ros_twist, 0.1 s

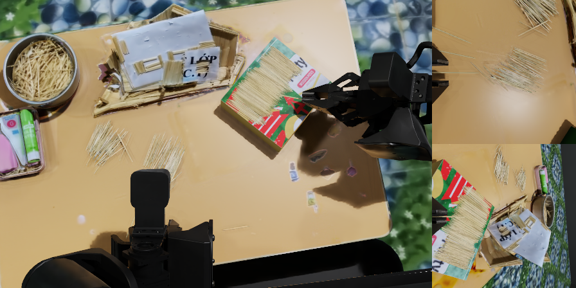R 378 -156 72, 29 81 -52, 94 -33 0, 0. L 220 100 30, 37 -6 -93, -17 -99 0, 16. Camera 154 28 1013, 19 -3 -98, -16 -99 0

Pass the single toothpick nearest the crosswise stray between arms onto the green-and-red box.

right_twist: {linear: {x: -0.011, y: -0.027, z: -0.027}, angular: {x: 0.00, y: 0.00, z: 0.00}}
right_gripper: {position: 0.000}
left_twist: {linear: {x: 0.019, y: -0.007, z: -0.021}, angular: {x: 0.00, y: 0.00, z: 0.00}}
left_gripper: {position: 0.017}
